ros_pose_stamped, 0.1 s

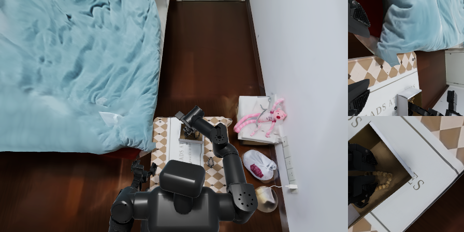R 493 -58 42, 6 1 -100, 72 -70 3, 8. L 265 225 147, 81 -12 -58, -15 -99 0, 82. Camera 5 27 1445, 41 2 -91, 2 -100 -1
right_pose: {position: {x: 0.4931, y: -0.0576, z: 0.0424}, orientation: {x: 0.921, y: 0.389, z: 0.029, w: 0.005}}
right_gripper: {position: 0.0084}
left_pose: {position: {x: 0.2651, y: 0.2248, z: 0.1466}, orientation: {x: 0.887, y: -0.068, z: 0.456, w: 0.032}}
left_gripper: {position: 0.0824}

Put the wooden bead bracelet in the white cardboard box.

right_pose: {position: {x: 0.4922, y: -0.0549, z: 0.0422}, orientation: {x: 0.922, y: 0.387, z: 0.026, w: 0.000}}
right_gripper: {position: 0.0018}
